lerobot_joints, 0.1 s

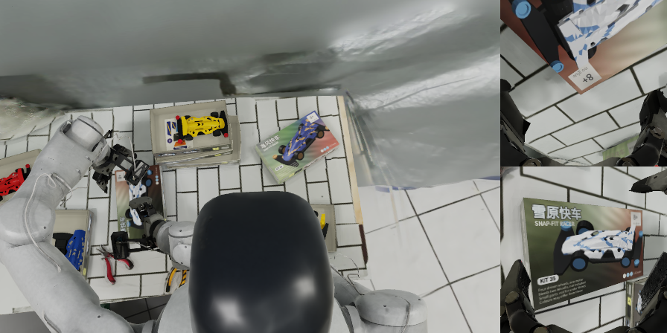R joints -61 -105 20 -70 -110 -18 42, 311 304 99, 41 65 -64, 84 1 54, 120. L joints 2 -49 29 -55 110 -49 36, 465 370 70, -7 -10 -99, -84 55 0, 120. Camera 62 -7 1321, 30 -1 -95, -7 -100 -1
{"right_j1.pos": -61.1, "right_j2.pos": -104.5, "right_j3.pos": 20.4, "right_j4.pos": -70.4, "right_j5.pos": -110.0, "right_j6.pos": -18.2, "right_j7.pos": 41.7, "right_grip.pos": 100, "left_j1.pos": 2.0, "left_j2.pos": -48.8, "left_j3.pos": 29.0, "left_j4.pos": -55.5, "left_j5.pos": 110.0, "left_j6.pos": -48.6, "left_j7.pos": 36.4, "left_grip.pos": 100}

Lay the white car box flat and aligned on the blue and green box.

{"right_j1.pos": -61.0, "right_j2.pos": -104.6, "right_j3.pos": 20.0, "right_j4.pos": -69.1, "right_j5.pos": -110.2, "right_j6.pos": -17.4, "right_j7.pos": 40.6, "right_grip.pos": 100, "left_j1.pos": 2.9, "left_j2.pos": -49.5, "left_j3.pos": 29.1, "left_j4.pos": -54.0, "left_j5.pos": 109.8, "left_j6.pos": -47.7, "left_j7.pos": 36.4, "left_grip.pos": 100}
